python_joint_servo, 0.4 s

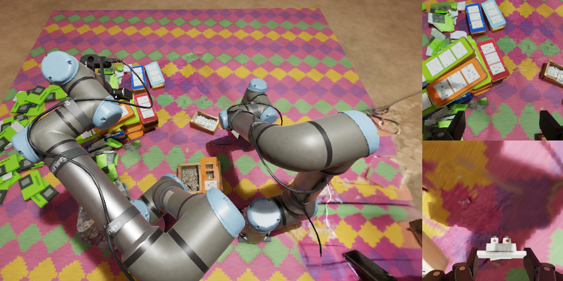R joints -74 -98 -124 -53 104 70, 436 -184 73, -13 18 -97, -82 -57 1, 56. L joints -46 -54 -110 -86 71 41, 373 286 421, 47 -3 -88, -1 -100 3, 87. Camera -173 -39 1059, 50 -2 -87, -2 -100 0
right.servo_j([-1.299, -1.708, -2.156, -0.926, 1.810, 1.228])
right.gripper.move(0.056)
left.servo_j([-0.799, -0.943, -1.927, -1.508, 1.240, 0.722])
left.gripper.move(0.087)

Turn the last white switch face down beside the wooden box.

right.servo_j([-1.087, -1.771, -2.244, -0.670, 1.432, 1.443])
right.gripper.move(0.017)
